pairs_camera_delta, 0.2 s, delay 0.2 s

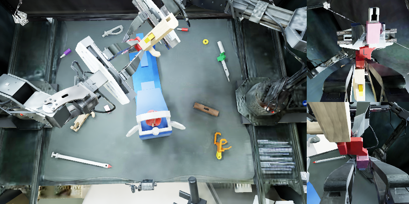R -64 -140 489, -75 66 -7, -63 -74 -24, 17. L -35 -122 442, 60 -65 46, -62 -75 -24, 14. Camera 812, 1 -25 -97

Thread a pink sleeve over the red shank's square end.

R: position x=+2 y=+0 z=-2 rotation rx=-0.1 ry=-0.5 rz=-0.2 grip=-17 | L: position x=-1 y=-1 z=+3 rotation rx=-0.3 ry=-0.6 rz=-0.4 grip=-14
